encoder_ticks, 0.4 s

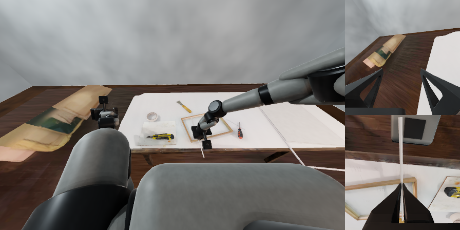R joints -80 31 -107 -92 -39 -26 -38, 378 -93 53, 0 0 -100, -10 99 0, 4. L joints 12 17 30 -119 -1 43 -1, 528 514 157, 75 56 -35, 45 -82 -34, 89. Torso joints 556. Base. Camera 66 61 593, 69 1 -72, 0 -100 -2
1139,2395,826,1006,1599,1754,1616,4,2180,2238,2394,693,2031,2539,2038,89,556,0,0,2048

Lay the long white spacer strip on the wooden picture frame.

1176,2430,879,1063,1769,1862,1540,0,2180,2238,2394,693,2031,2539,2038,90,556,0,0,2048
